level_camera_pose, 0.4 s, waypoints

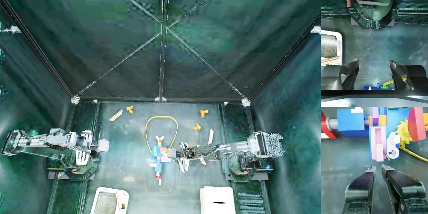R 108 1146 234, -48 88 3, 5 0 100, 5. L -315 954 229, 9 100 1, -1 -1 100, 51. Camera 1231, 2 90 44, 100 -2 0
R527787309452588503505500600005 L421739307509600501499499600051

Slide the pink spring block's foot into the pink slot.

R523787309453588503505500600004 L421739307509600501499499600052
